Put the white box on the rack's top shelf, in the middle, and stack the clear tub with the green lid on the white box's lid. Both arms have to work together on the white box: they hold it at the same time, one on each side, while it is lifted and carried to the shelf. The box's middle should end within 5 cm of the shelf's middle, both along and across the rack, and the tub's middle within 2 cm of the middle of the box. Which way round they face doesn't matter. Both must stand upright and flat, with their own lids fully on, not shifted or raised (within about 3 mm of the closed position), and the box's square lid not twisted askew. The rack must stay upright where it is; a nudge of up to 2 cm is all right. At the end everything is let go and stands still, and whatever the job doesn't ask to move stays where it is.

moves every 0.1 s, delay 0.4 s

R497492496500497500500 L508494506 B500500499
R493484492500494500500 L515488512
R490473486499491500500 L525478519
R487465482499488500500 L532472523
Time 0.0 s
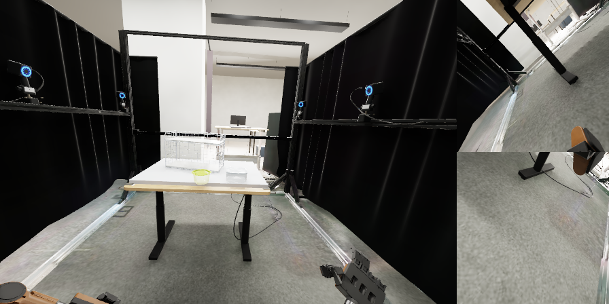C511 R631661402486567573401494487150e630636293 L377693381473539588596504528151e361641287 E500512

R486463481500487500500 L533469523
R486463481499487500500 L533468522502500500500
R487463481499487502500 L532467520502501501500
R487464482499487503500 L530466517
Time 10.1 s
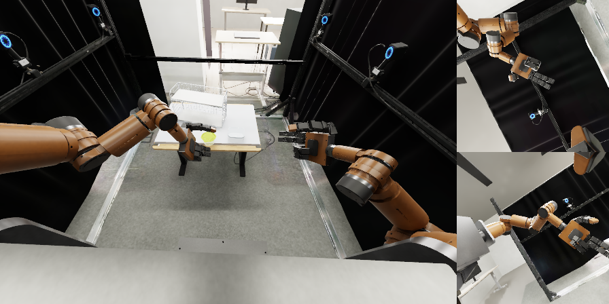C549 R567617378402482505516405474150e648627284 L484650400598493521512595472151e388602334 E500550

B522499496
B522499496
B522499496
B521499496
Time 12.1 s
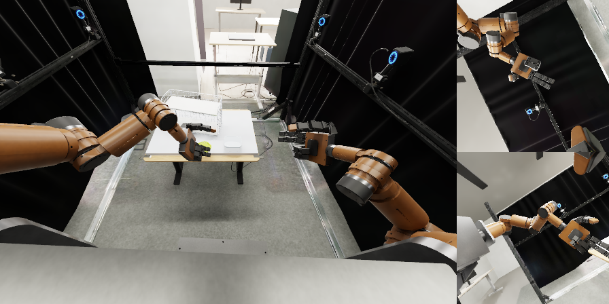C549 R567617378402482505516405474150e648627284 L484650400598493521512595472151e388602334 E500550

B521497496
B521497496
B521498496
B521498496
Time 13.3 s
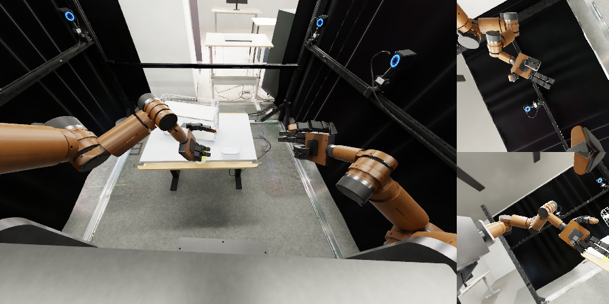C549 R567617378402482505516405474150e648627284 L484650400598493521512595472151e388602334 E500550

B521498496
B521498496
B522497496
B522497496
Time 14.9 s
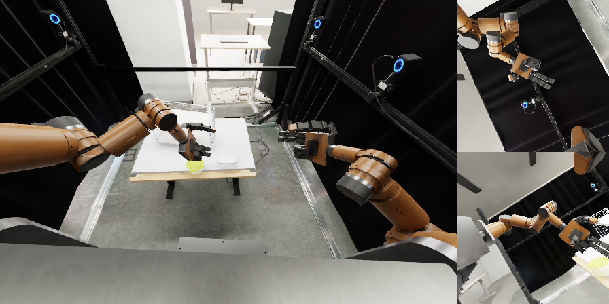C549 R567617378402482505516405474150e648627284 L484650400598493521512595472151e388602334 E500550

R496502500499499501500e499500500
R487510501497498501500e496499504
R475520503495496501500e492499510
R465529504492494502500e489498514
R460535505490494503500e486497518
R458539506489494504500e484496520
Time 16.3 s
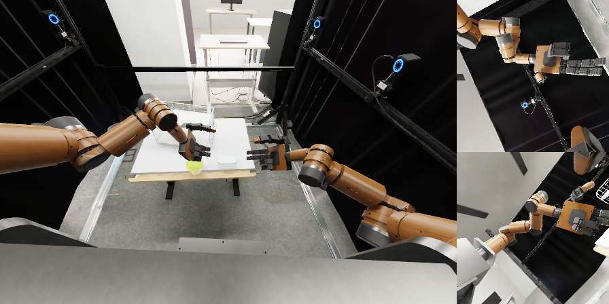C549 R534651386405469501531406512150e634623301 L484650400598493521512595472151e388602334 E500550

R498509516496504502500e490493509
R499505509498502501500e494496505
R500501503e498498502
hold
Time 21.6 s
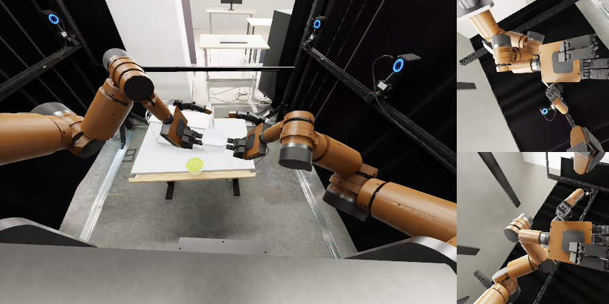C549 R502610382412463530544412518150e604603323 L481610385599493511509596475151e387592342 E500550

hold
hold
hold
hold
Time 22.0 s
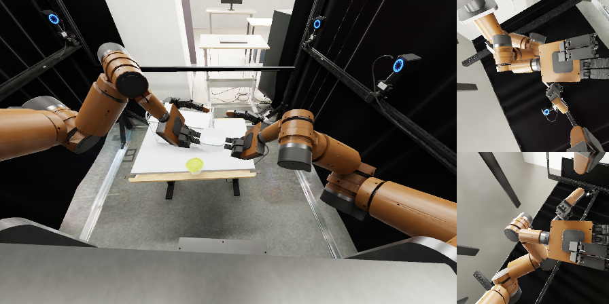C549 R500608381412463531544412518150e602602323 L479607384599493510509596475151e385589343 E500550

B506500504
B511501509
B516501513
B519502515
B520503517
B521503518
B521504519
B521505519
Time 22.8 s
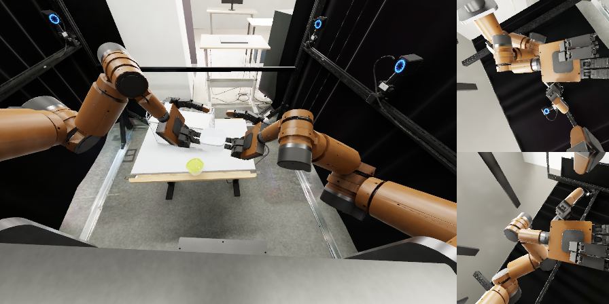C549 R500608381412463531544412518150e602602323 L479607384599493510509596475151e384589343 E500550

B521505519
B521506520
B521506520
B521506520
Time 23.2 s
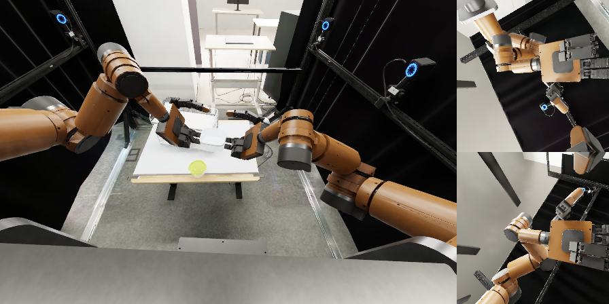C549 R500608381412463531544412518150e602602323 L479607384599493510509596475151e384589343 E500550

B521506520
B521505520
B521505519
B521505519
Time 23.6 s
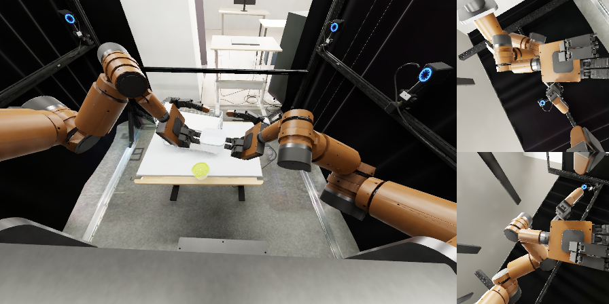C549 R500608381412463531544412518150e602602323 L479607384599493510509596475151e385589343 E500550

B521506519
B521506520
B521506520
B521506520
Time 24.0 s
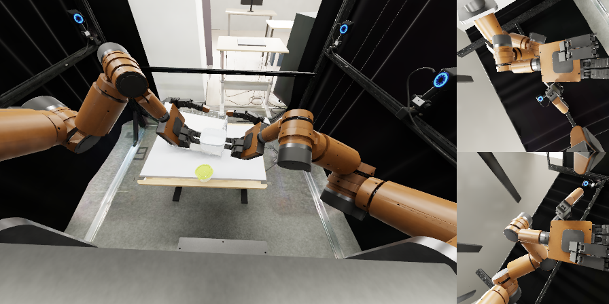C549 R500608381412463531544412518150e602602323 L479607384599493510509596475151e384589343 E500550

B521506520
B521506520
B521505520
B521505519
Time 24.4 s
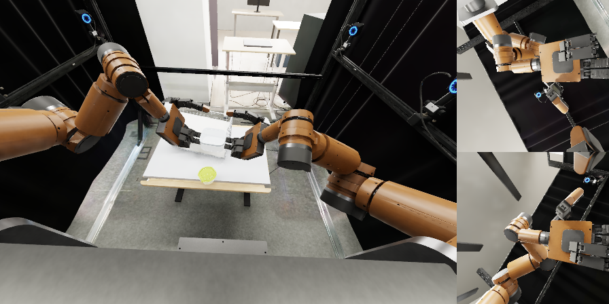C549 R500608381412463531544412518150e602602323 L479607384599493510509596475151e385589343 E500550

B521505519
B521506519
B521506520
B521506520
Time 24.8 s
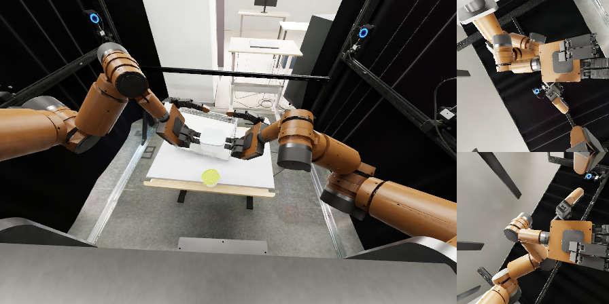C549 R500608381412463531544412518150e602602323 L479607384599493510509596475151e385589343 E500550

B521506520
B521505520
B521505520
B521505520
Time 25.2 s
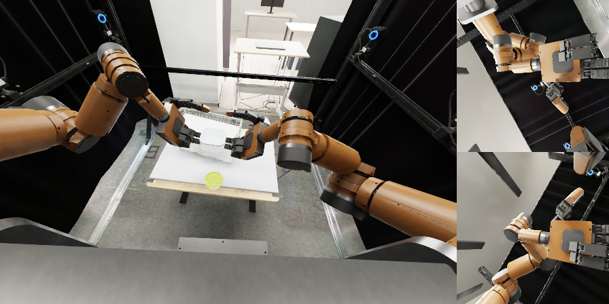C550 R500608381412463531544412518150e602602323 L479607384599493510509596475151e385589343 E500550

B521505520
B521506519
B521506519
B521506519
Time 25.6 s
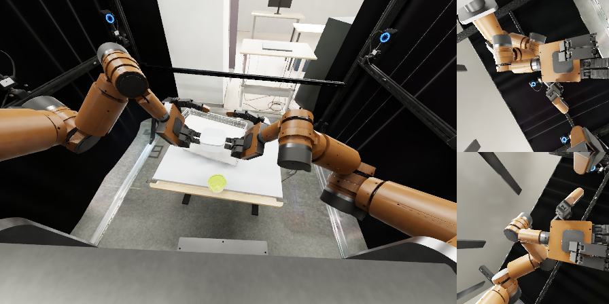C550 R500608381412463531544412518150e602602323 L479607384599493510509596475151e385589343 E500550

B521505519
B522505520
B522505520
B522505520
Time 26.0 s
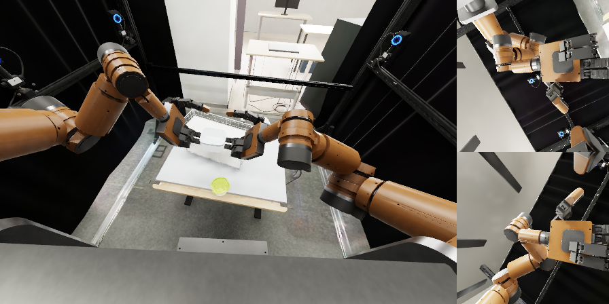C550 R500608381412463531544412518150e602602323 L479607384599493510509596475151e385589343 E500550

B517505515
B512504511
B507503507
hold
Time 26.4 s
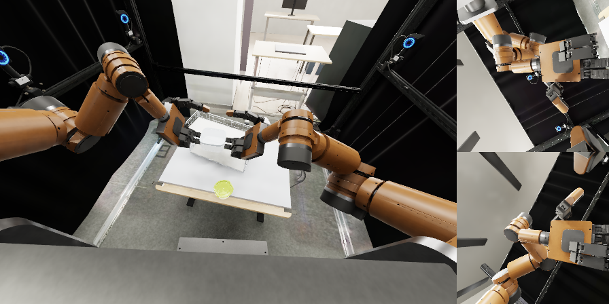C550 R500608381412463531544412518150e602602322 L479607384599493510509596475151e385589343 E500550

hold
hold
hold
hold
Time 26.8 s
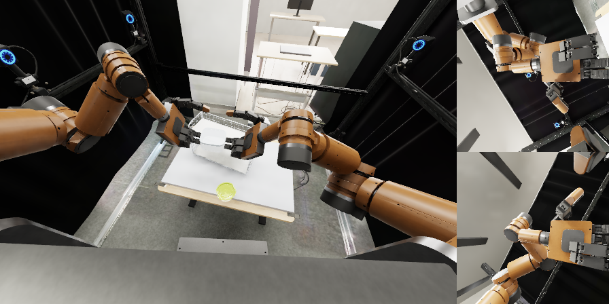C550 R500608381412463531544412518150e602602323 L479607384599493510509596475151e385589343 E500550

R501499502500501500500 L501499503500502499500
R502499504 L502499506
R502499507500502500500 L503500509499502500500
R503499510500504500500 L504500511500503500500
R503499510500503500500 L504499513500503500500
R503499509500503500500e503494505 L504499513500503500500
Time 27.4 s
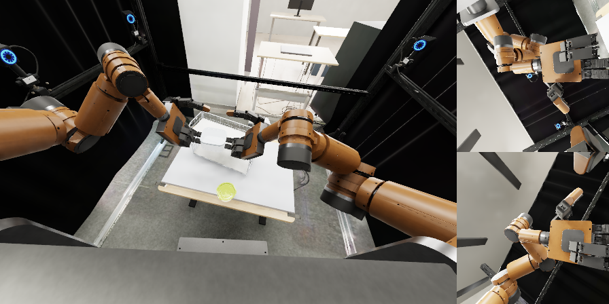C550 R500608381413463532544412518150e602602323 L479607385599492508509596475151e384589344 E500550

R503499510500504500500e503493506 L505498513500503500500
R504499511 L504499512500503500500
R503499510501502500500 L504499513500503500500
R503500510500504500500 L504500513499503500500
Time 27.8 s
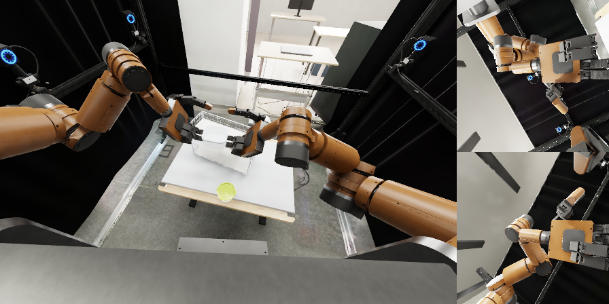C550 R501608385414463536545412516150e601601324 L481608390600493503508596474151e385587344 E500550

R503500510500503500500 L504500513499502500500
R503499510500503500500 L504500512500502500500
R504500510500503500500 L505499512500503499500
R503500510500503500500 L505500512500503499500
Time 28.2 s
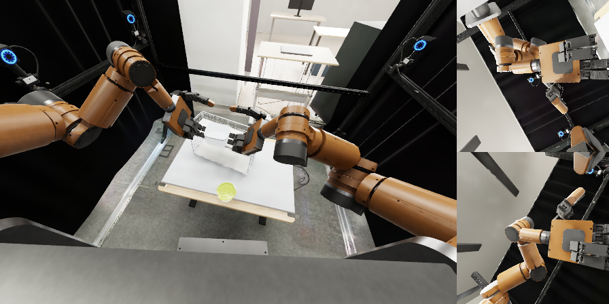C550 R503608390416463540545412513150e602599325 L483608395600493498506596474151e387585345 E500550

R503501511500503500500 L504501512500503500500e512498499
R503500510501502500500 L504500512e513497499
R504502510500503500500 L505501512500502499500
R503503510500503500500 L505503512500503500500
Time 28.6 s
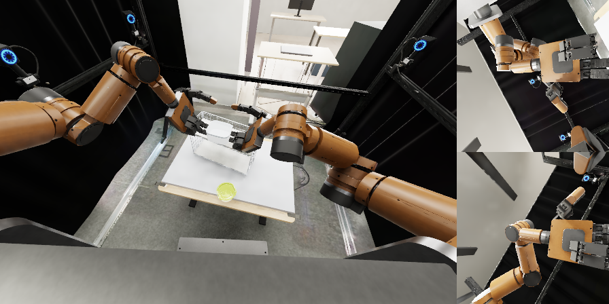C549 R505608394418463544546412511150e601598326 L485608401600493494505596473151e389582346 E500550

R503503510500502500500 L505503512499502500500
R503503510500502500500 L505502511500502500500
R503505509500502500500 L504505510500502500500
R502508507500502500500 L503508509500502500500e512500497
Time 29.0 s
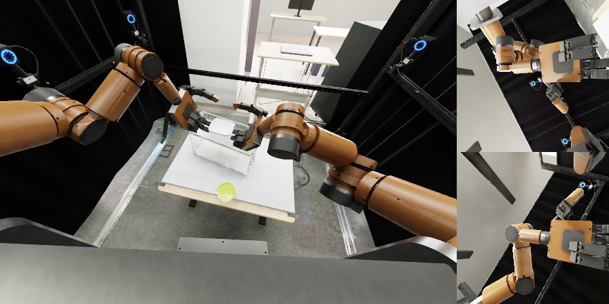C549 R507609399420463547546412509150e601597326 L487609406599493490504596474151e393581346 E500550

R503509504 L501508506e509505497
R504509501 L499508503
R504507499 L497507502
R504505498 L496506501
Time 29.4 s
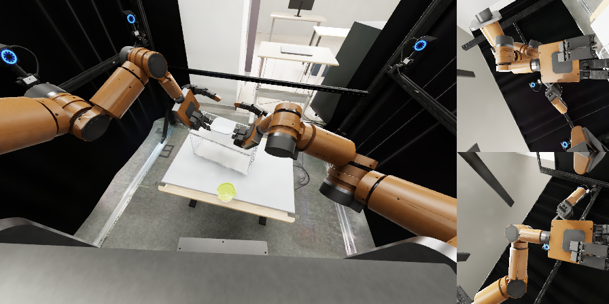C549 R508611403422463550547412508150e601597326 L489611411599493486503596474151e397578346 E500550

R506503498 L494503502
R508502497 L492501503
R510500496 L490500505
R512499495 L488499505e499504500
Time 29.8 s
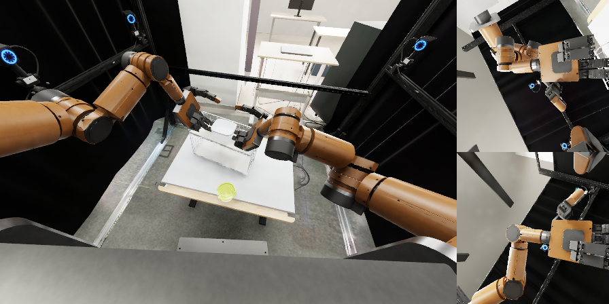C549 R510615403422463550547412507150e603599325 L488615413599493486503596473151e398579345 E500550

R511494496 L489493497e496509499
R508489497 L491489488
R511482495 L486483480
R515476494 L481478473
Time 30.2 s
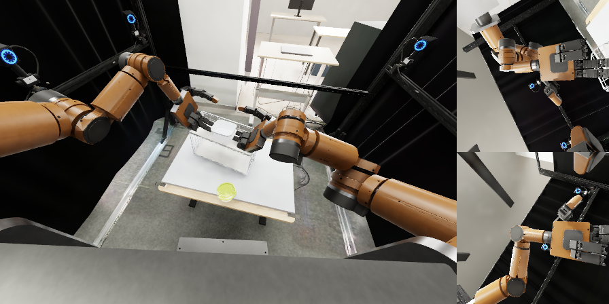C549 R513615401422463550547412507150e606601325 L485615414599493485503596474151e396580345 E500550

R515474494 L480476473
R516474493 L480476473
R515475493 L481476473500500501500
R515474493 L481476472500500502500
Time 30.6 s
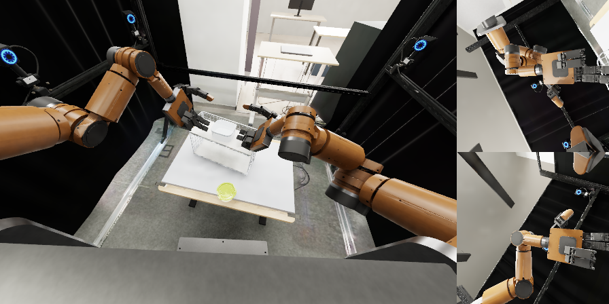C550 R518609399422463550546412507150e609601326 L479609407599493486503596473151e391584345 E500550

R512479495 L485480478
R509485497 L489485485
R505492498e496501498 L495493493
R501498500e495503497
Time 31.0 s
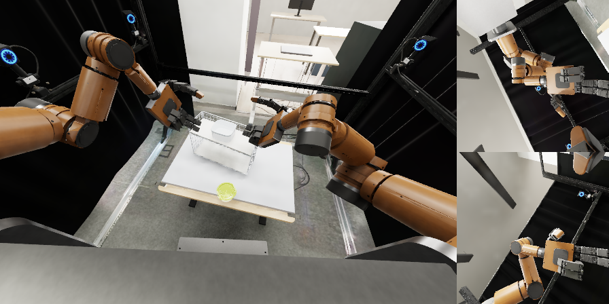C550 R525599396422463550546412507150e611599328 L470598395599494486502596473151e383586346 E500550

Le497496501
Le497496501
hold
hold
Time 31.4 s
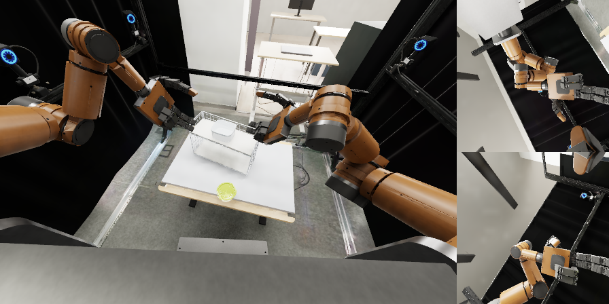C550 R528593394422463550547412507150e611598329 L466593390599495486501596473151e380585347 E500550

hold
hold
hold
hold
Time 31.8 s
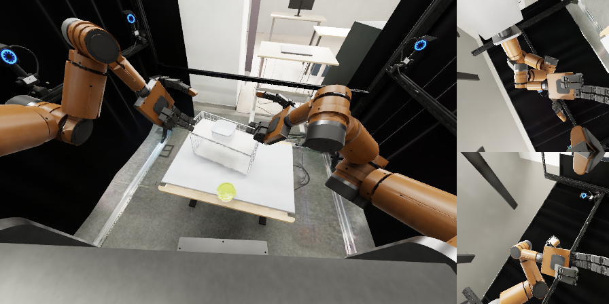C550 R528593394422463550547412507150e611598329 L466593390599495486501596473151e379584347 E500550

L500503501500500501500e501499500
L501513502501500504500e502502499
L502527502502500507500e503506497
L503539501502501509500e504511494
L502551500503502512500e505515492
L501560499505502514500e506518490
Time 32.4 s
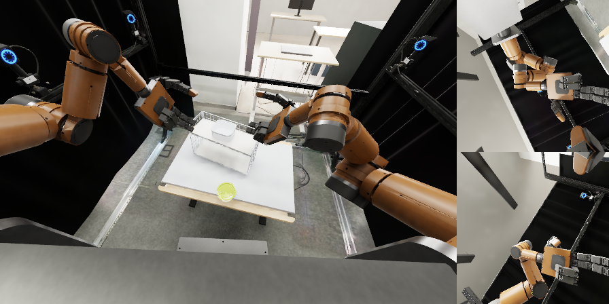C550 R528593394422463550547412507150e611598329 L466595390599496486500596474151e380585347 E500550

L500566496507504516500e506520488
L498570492509507518500e506521486
L497570490510509519500e507522484
L497568486512512520500e508522482
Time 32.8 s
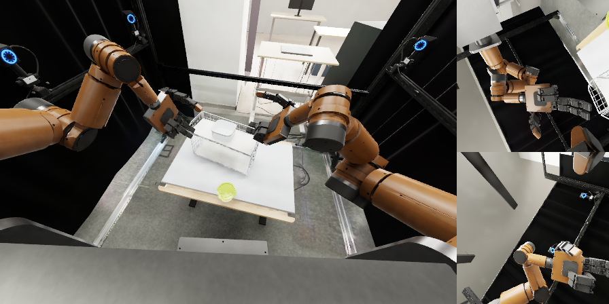C550 R528593394422463550547412507150e611598329 L467614391598513485484597479151e382590344 E500550

L498564481513515520500e506522481
L500559478514518520500e506521480
L504552475515521519500e505521479
L509544471516523517500e504520478
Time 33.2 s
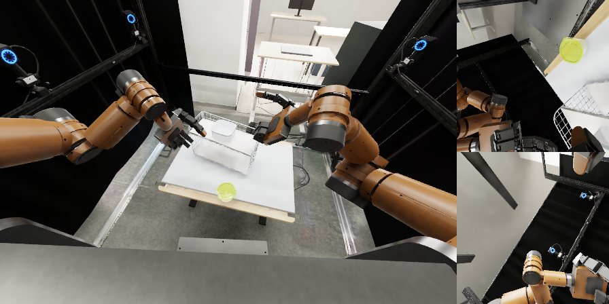C550 R528593394422463550547412507150e611598329 L466644388588542478457590499151e384599337 E500550

L515537467516525515500e504518479
L520530463515526513500e503516479
L523522461515526511500e503515480
L526517457515526509500e503513481
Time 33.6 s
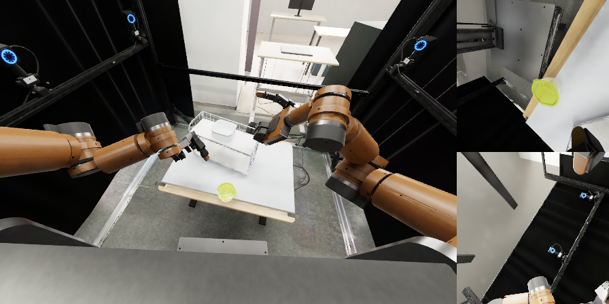C550 R528593394422463550547412507150e611598329 L466669379564571470438570535151e386608329 E500550

L528512455514526508500e502511482
L528507455512524506500e502510484
L526504457511521504500e502508486
L523502460510519503500e501507488
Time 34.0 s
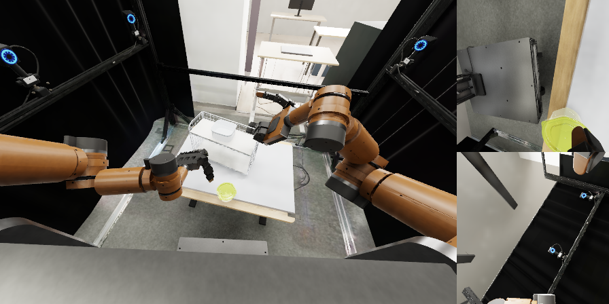C550 R528593394422463550547412507150e611598329 L475680363536588471449545573151e388615320 E500550

L518500466507515502500e500505490
L512499475505511501500e500503494
L507499486503506500500e500501497
L502500495e501500498
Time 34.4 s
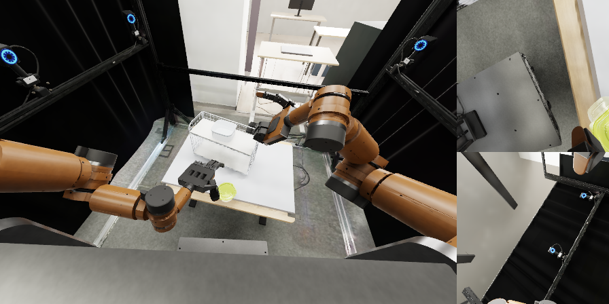C550 R528593394422463550547412507150e611598329 L486683345520596479476525594151e388619313 E500550

hold
hold
hold
hold
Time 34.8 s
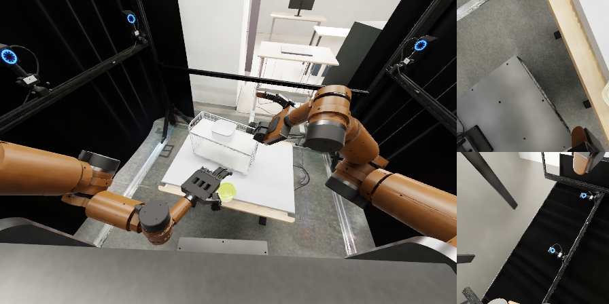C550 R528593394422463550547412507150e611598329 L490683336516597483489519598151e388621310 E500550

L502501503e501499500
L505505510503501497500e502500498
L507509516506502495500e502501496
L507514517507504495500e503502495
L506518515507507495500e502502495
L503522511506509498500e502502494
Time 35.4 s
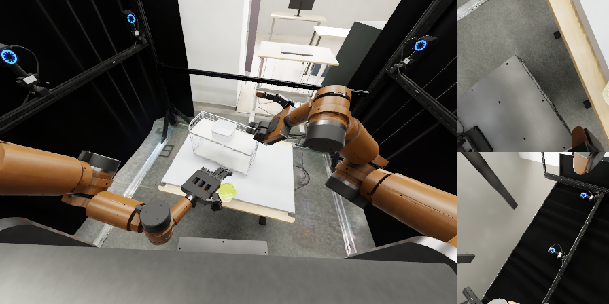C550 R528593394422463550547412507150e611598329 L491684337518597484490518598151e389621310 E500550

L501523506504509500500e503502495
L499520502502507500500e503501495
L499513500501504501500e502501497
L499505500e501500499
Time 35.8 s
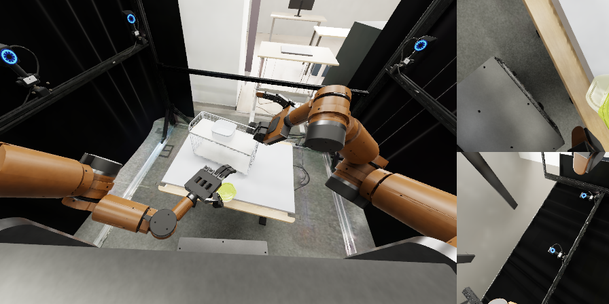C550 R528593394422463550547412507150e611598329 L495690343525596491500509600151e390622308 E500550

hold
hold
hold
hold
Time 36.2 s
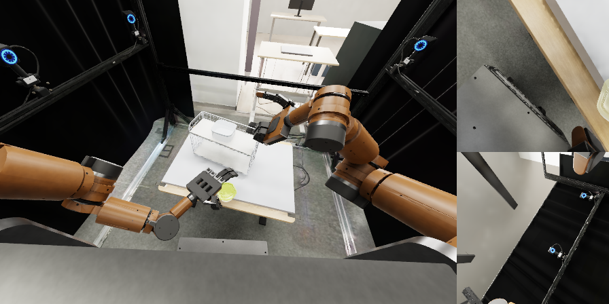C550 R528593394422463550547412507150e611598329 L495697344524597492508506599151e391622306 E500550

L500503500500500500487
L499507501500501499487
L500504503500501500482
L500501506501500501482
L500499507500500500482
L500499506500500500483
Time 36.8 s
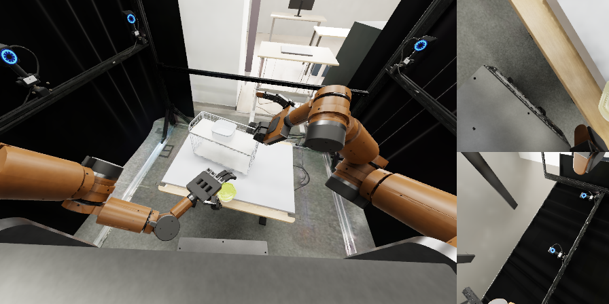C550 R528593394422463550547412507150e611598329 L495699344525596492509506599138e391622306 E500550

L500499504500500500487
L501500501500500500487
L500500501500500500490e500502495
L500499500500500500492
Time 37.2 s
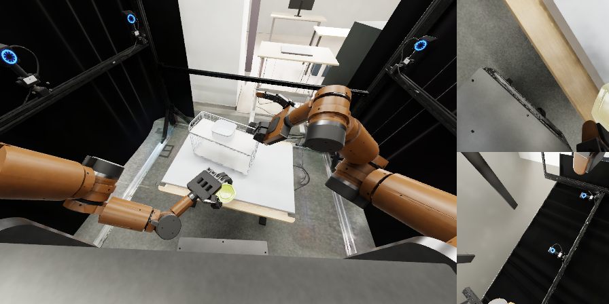C550 R528593394422463550547412507150e611598329 L495699347524597492509506599103e392622306 E500550

hold
hold
hold
hold
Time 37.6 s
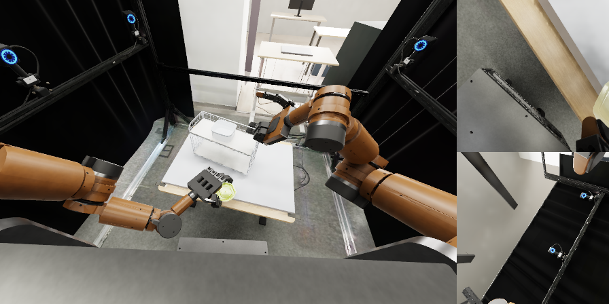C550 R528593394422463550547412507150e611598329 L495699347524597492509506599082e392622306 E500550

hold
L500498500
L500496500
L499493499
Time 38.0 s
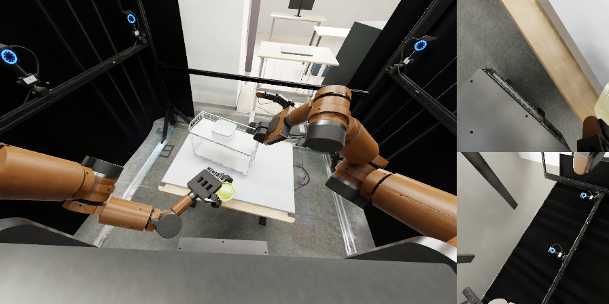C550 R528593394422463550547412507150e611598329 L495699347524597492509506599081e392622306 E500550

L499492498
L499488502
L497484507
L496478511
